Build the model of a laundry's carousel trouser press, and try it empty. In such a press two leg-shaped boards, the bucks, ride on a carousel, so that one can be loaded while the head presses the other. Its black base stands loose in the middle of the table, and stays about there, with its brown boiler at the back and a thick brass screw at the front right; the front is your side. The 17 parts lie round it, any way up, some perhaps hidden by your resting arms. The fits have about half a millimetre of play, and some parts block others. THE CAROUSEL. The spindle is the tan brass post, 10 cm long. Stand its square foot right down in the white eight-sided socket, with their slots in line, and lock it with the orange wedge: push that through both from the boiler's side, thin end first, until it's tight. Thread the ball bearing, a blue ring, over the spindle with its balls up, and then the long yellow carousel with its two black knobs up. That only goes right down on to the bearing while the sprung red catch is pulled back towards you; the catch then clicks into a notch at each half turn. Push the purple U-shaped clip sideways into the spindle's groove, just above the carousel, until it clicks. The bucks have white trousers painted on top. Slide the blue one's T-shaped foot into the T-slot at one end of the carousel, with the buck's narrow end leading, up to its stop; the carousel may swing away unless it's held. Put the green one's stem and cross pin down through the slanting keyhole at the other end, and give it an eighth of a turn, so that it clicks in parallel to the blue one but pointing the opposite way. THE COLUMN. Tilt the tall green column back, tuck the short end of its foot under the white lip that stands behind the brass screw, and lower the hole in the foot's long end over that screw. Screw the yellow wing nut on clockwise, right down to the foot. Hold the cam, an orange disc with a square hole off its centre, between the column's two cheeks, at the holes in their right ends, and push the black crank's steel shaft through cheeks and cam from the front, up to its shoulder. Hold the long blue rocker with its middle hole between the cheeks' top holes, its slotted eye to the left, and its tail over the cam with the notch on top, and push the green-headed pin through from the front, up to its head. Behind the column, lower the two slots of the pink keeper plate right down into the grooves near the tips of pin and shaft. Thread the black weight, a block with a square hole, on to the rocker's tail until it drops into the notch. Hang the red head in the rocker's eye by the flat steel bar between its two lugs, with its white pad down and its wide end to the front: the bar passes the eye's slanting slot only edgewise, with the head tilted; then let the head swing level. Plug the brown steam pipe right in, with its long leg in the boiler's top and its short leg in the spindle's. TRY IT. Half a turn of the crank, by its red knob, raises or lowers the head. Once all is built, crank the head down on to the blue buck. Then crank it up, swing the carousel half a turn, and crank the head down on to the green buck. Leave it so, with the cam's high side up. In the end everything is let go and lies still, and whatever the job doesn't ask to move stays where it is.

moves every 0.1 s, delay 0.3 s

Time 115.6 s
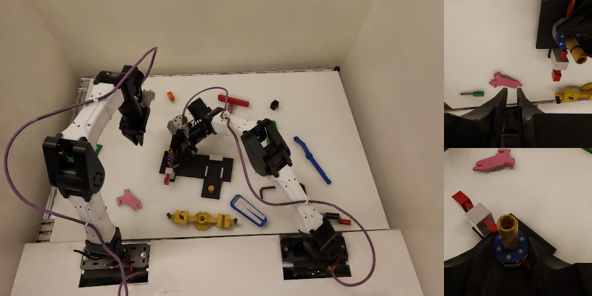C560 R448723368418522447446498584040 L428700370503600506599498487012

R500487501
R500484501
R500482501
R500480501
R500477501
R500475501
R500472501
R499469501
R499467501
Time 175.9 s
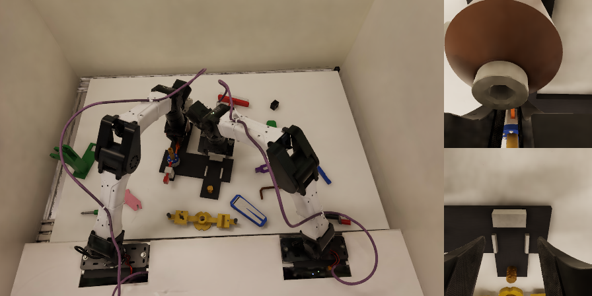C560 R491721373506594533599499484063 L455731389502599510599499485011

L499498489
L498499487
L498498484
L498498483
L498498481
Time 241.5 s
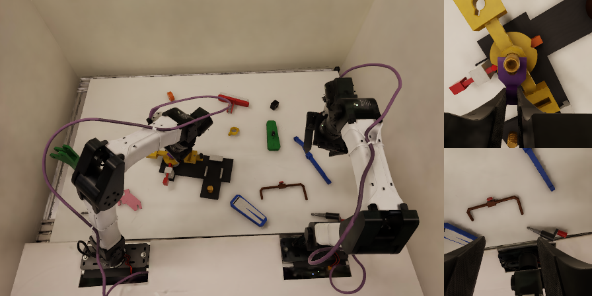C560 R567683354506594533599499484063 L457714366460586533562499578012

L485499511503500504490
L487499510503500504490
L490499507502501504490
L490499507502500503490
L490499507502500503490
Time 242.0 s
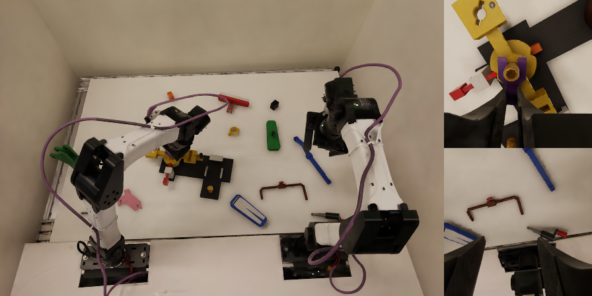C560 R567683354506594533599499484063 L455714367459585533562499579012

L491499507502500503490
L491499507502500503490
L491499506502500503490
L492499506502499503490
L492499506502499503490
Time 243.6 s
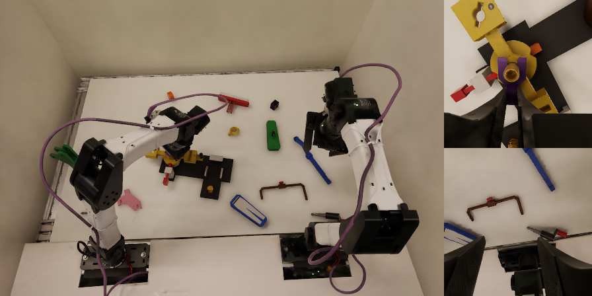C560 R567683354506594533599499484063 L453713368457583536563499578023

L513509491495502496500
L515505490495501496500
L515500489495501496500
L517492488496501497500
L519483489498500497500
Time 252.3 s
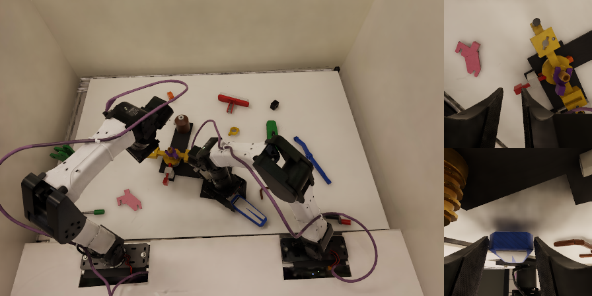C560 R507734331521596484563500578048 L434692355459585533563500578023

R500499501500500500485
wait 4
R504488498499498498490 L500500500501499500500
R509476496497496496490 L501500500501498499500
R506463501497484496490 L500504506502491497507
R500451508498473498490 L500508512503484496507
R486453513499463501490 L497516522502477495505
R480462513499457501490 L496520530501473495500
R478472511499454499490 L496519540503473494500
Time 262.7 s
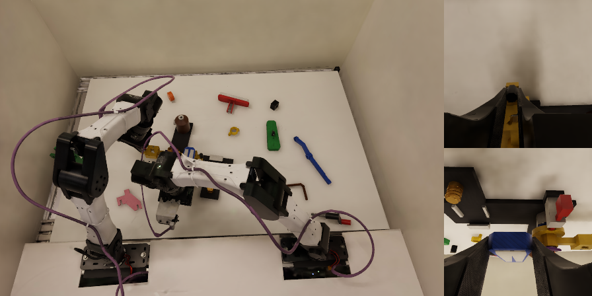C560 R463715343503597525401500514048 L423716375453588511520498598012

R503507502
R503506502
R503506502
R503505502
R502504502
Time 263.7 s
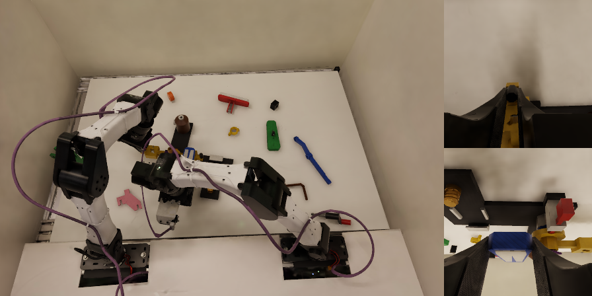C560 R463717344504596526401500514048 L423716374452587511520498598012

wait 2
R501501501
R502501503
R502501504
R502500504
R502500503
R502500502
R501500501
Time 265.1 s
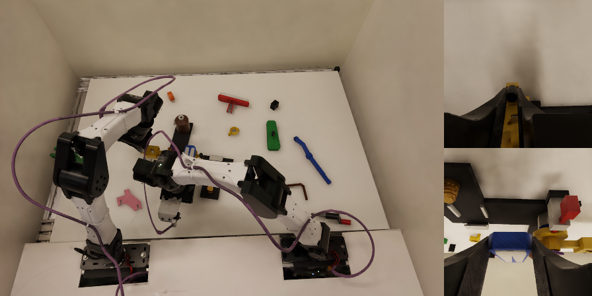C560 R464717346505596527401501513048 L423717374452587511520499598012

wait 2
R501500501
R501500502
R501500504
R501499505
R502499506
R501498507501501500490
R501498508
R502498509
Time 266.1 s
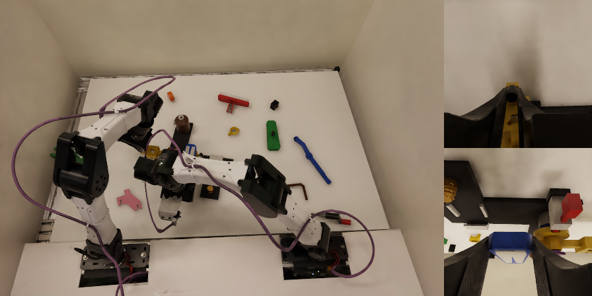C560 R464717347504596527401501514048 L423716374452587511520499598012

R501498508
R501498508
R501498506
R501498503
R501498502
R501498502
R501498502
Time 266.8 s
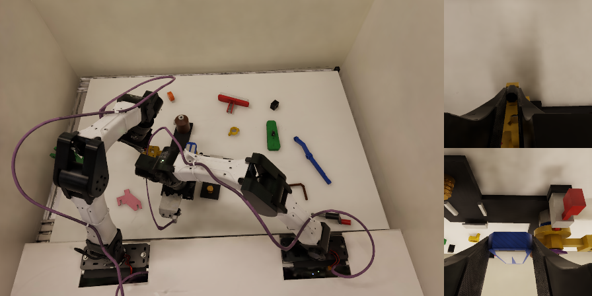C560 R464717349504596527401500514048 L423716374452587511520499598012

R501498502
R501498502
R501498502
R501498501
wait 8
R503502505499499499490 L502502502
R506506509497497499490 L504505503501500498490
R506505515497499499490 L504504505
R506503519498502499490 L504504505502499498490
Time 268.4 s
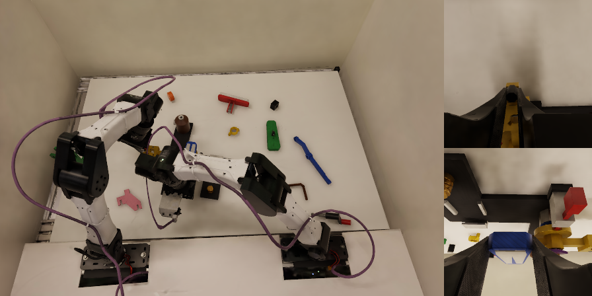C560 R464717350504596526401501514048 L423716374452587511520499598012

R505503518 L504504506503499498490
R505504519501503499490 L504504506503499498490
R505505516502503499490 L504504506503500498490
R506506516503501499490 L504504506503499498490
R507506518504500499490 L504504506503499498490
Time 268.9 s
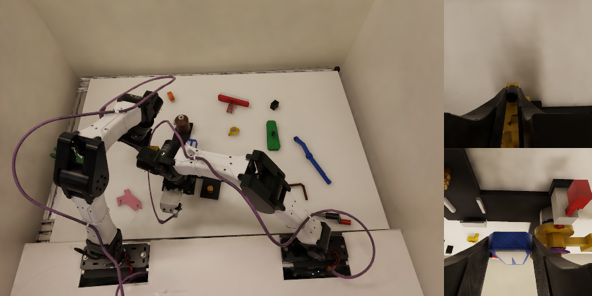C560 R465717353504597524401501514048 L423717374452587510520499598012

R507505521504500499490 L504503506503499498490
R508505523504499499490 L504503507503499498490
R508504524503499499490 L504503507503499498490
R507505523503500499490 L504503507503499498490
R505505521504502500490 L504503506503500498490
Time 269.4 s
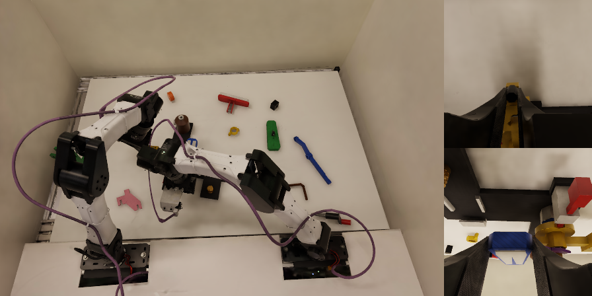C560 R465717353505597524401502513048 L423717374452587511520499598012

R505505520504503500490 L504503506503500498490
R505505520504503500490 L504503506503500498490
R505505520504503500490 L504503505
R504504517504502500490 L504503504
R504505514503502499490 L504503504
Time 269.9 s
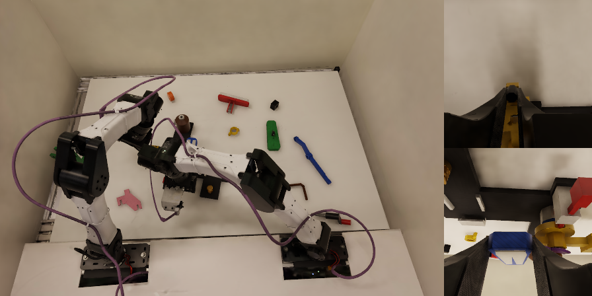C560 R465717354504597523401502512048 L423717375452587511520498598012

R504505513503502499490 L504503504
R504505513503502499490 L504503504
R504505512503502499490 L504503504
R504504512503502499490 L504503504
R502503506501501499490 L504503504
R500501500499500500490 L504503504
L504503504
L503503504
R500502501500500500514 L502501502501500499490
R500501501500500500512 L500500500500500500490
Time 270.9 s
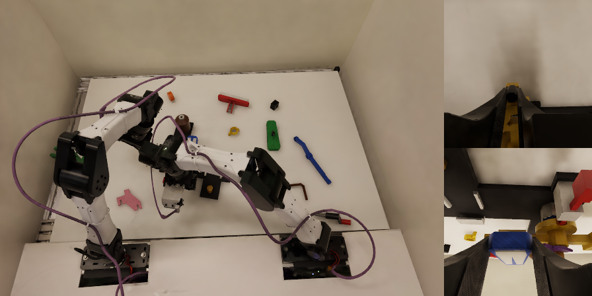C560 R465717356504597524401501513048 L423717375452587512520498598012

R500497500500500500511
R497492496 L499500496
R495482491 L499500496498500500516
R495474489 L499500496498500500516
R495472487 L501496495498500501514
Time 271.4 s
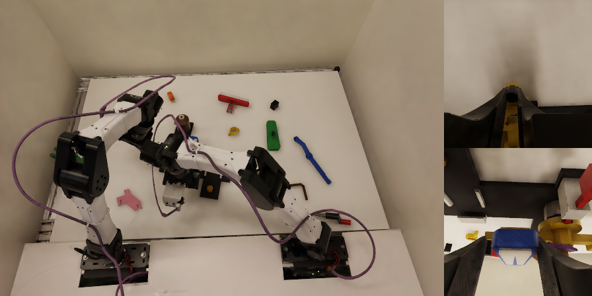C560 R467717357505597524401502514060 L423717376453587513520496598012

R495475485 L503492488495500501500
R495483485 L506486487495500501500
R495488487 L508481487495501501500
R493493487 L509479486495501501500
R492496488 L507482485494502501500
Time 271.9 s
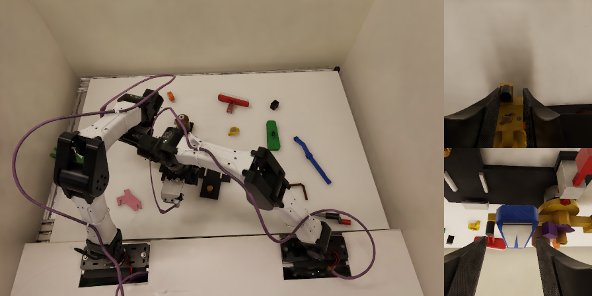C560 R467708357506597524401503514060 L424716378453587515518493598027

R491497488 L505484485494501501500
R490498489499499503500 L504485485494501501500
R489498489499499503500 L504485484494501501500
R489498489500499503500 L505485484494502501500
R489498490500499503500 L504486483493502502500
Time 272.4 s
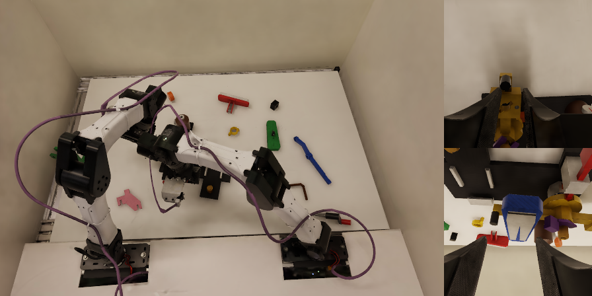C560 R468707357508597524401504514060 L427712379453587516518492598027

R492499492 L503487482493502502500
R495499496 L502489483493502502500
R498500500 L500491483493502502500
L499492484493502502500
L499492484493502502500
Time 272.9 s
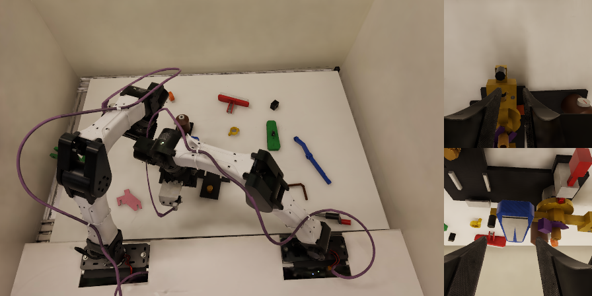C560 R466707354506597524401503513060 L429709378453587517518491598027

L499493485494502502500
L499493485494502502500
L499494486494502501500
L498494488495501501500
L497496490496501501500
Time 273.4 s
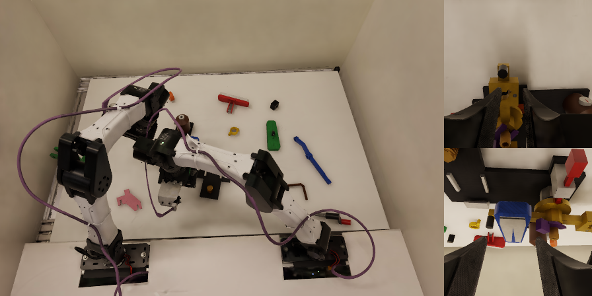C560 R465707354505597524401502513060 L429708377453587515519493598027

L498497493
L499498496
L500498499
hold
L501498501
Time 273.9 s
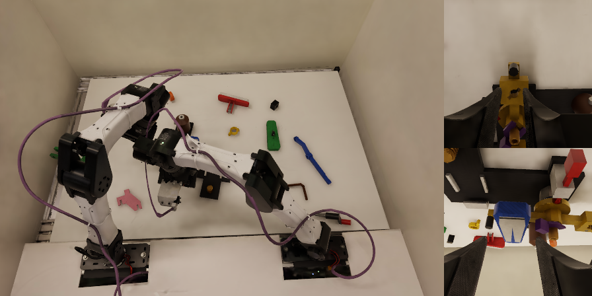C560 R465707354505597524401502513060 L428708374452587511519498598027

L501498501
L500498501
R500498500 L500498501
R500498500
R500498500
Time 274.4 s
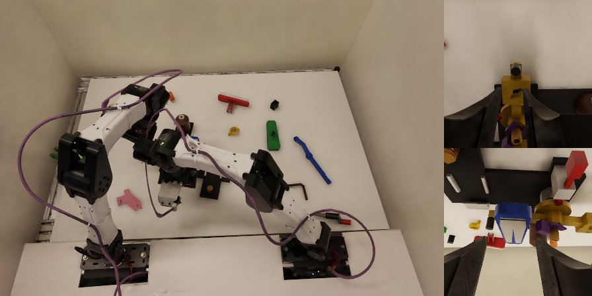C560 R465707354505597524401502513060 L429708374452587511520498598027

R500498500
R500498500
R500498500
R500498500
R500498500
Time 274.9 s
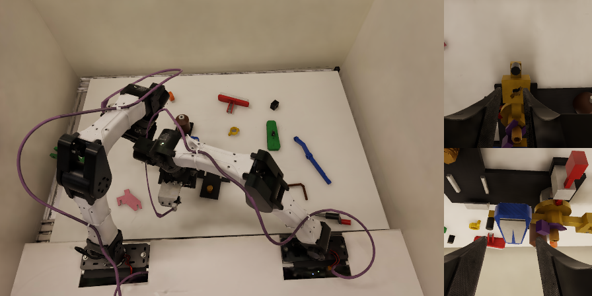C560 R465707354505597524401502513060 L429707374452587512520497598027

R500498500
R507497503500508502500
R513496505500516503500
R523495507500529505500
R532494509500540506500
R539494512500546506500
R543495512500547506500
R532496507499535504500
R520497501499522502500
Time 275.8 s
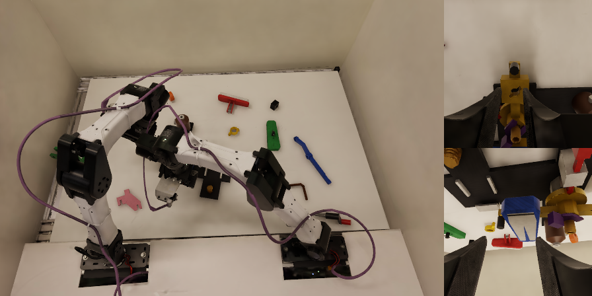C560 R471706357507597523409497541060 L429707374452587512520497598027

R509498497499511501500
R504498496499506501500
R504498497499504500500
R503498497499503500500
R503498497
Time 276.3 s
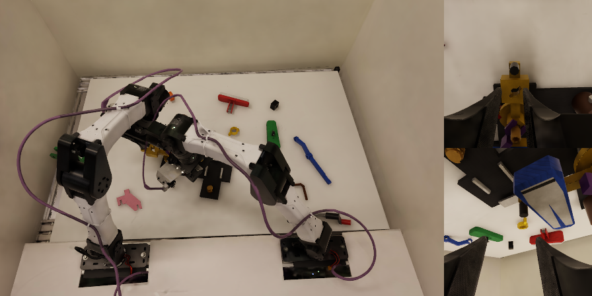C560 R478706360509597521424494564060 L429707374452587512520497598027

R501498498
R500498499
R500498500
R499498501
R499498501
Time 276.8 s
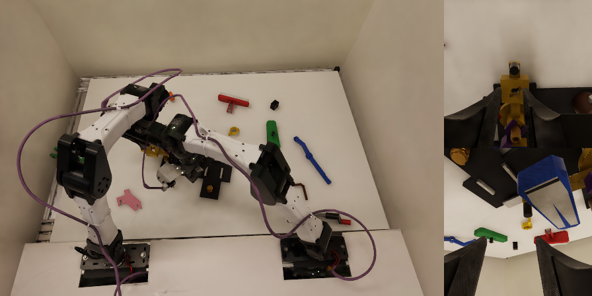C560 R479706359511598519426495567060 L429707374452587512520497598027

R499498501
R499499501
R499499501
R499499501
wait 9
R505499503501500502500
R511498506502499504500
R527499508503508508500
R542502511504517511500
R545508518504528514500
R541513523504536516500
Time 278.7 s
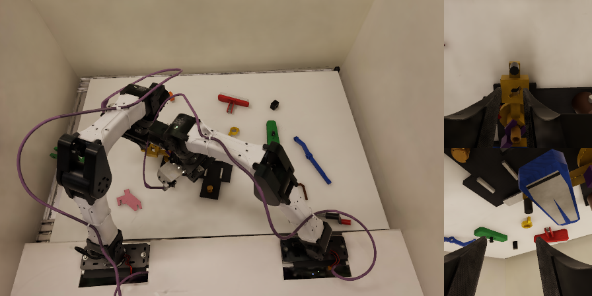C560 R482704359507598521426491567060 L429707374452587512520497598027

R530518526504540518500
R526524525503542518500
R524524523503542519500
R523521523503543520500
R523518524504543520500
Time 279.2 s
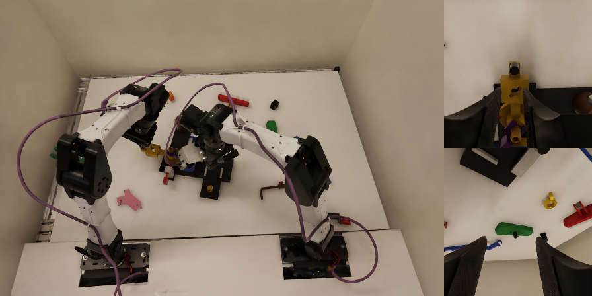C560 R500703367500597525459477588060 L429707374452587512520497598027

R523517525504544521500
R524519525504544520500
R524520524504544520500
R524519525504544521500
R524518525504544521500
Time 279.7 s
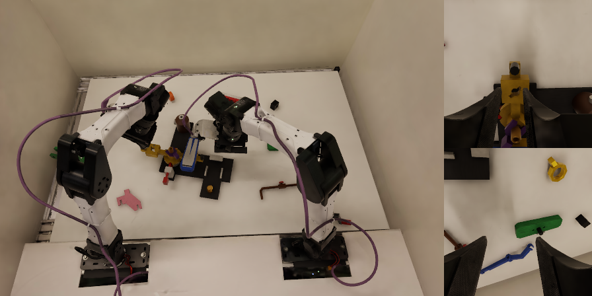C560 R511707377493595532513469594060 L429707374452587512520497598027

R524517526505544521500
R524517526505544521500
R524518525505543521500
R524518526505544521500
R525517526505543521500
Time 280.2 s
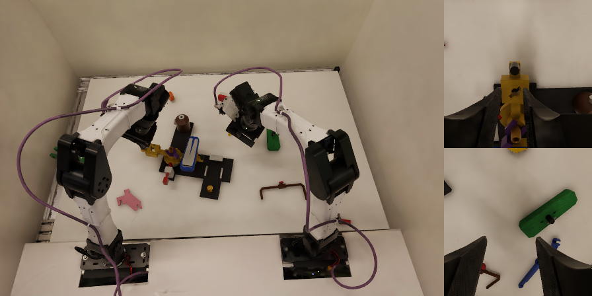C560 R524711386492591540564474572060 L429707374452587512520497598027

R526517526506542520500
R526518524505538518500
R524519523505534516500
R520521521504527513500
R517526518502522510500
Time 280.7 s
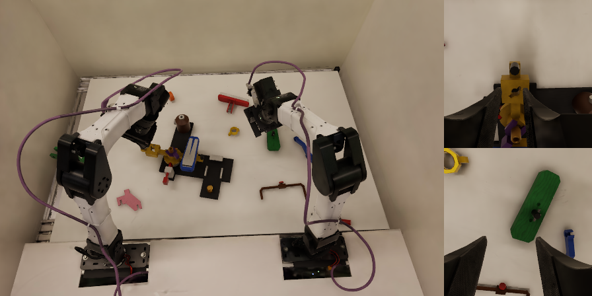C560 R536714395495587548594488531060 L429707374452587512520497598027

R513531512499516507500
R511535508497512505500
R506535503496508503500
R504531501496505502500
R502526500497504501500
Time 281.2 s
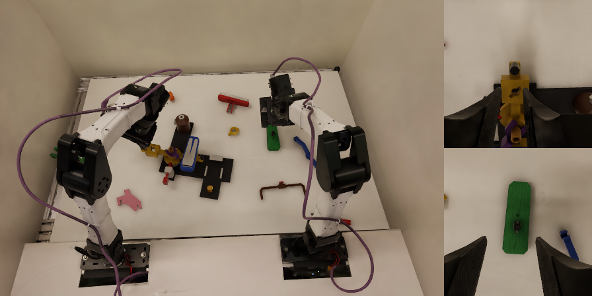C560 R543715401498584554600498506060 L429707374452587512520497598027

R502524500497503501500
R502525499497503501500
R502525499497503501500
R503523498497503500500
R502514499
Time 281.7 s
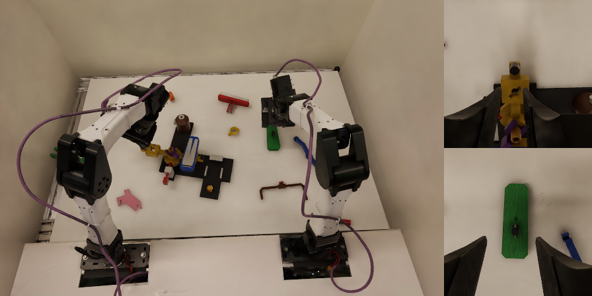C560 R543717402499584554600499504060 L429707374452587512520497598027

R501503502
R500497503
R501497502
R501498501
R501498500
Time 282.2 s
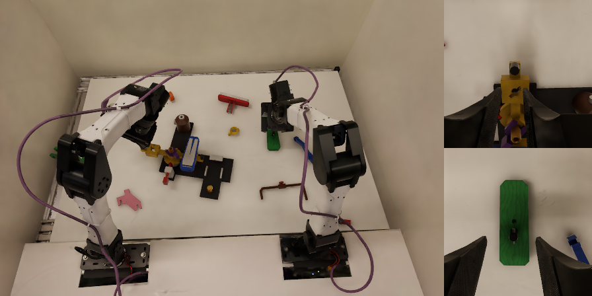C560 R544723401499586551600500501060 L429707374452587512520497598027

R501498500
R501498500
R501498500
R501498500
R501498500
R500498500
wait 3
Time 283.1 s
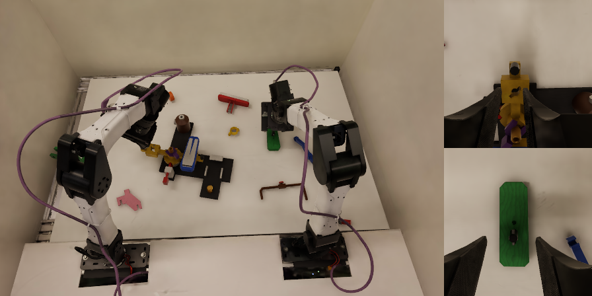C560 R544723401500586551600499501060 L429707374452587512520497598027

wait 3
R500501505501499500500
R501504511503500501500
R500511515503500501500
R500516518503500501500
R499520518
R499516516
R499511515
R499507516503499501500
R499507515503499500500
R499509514
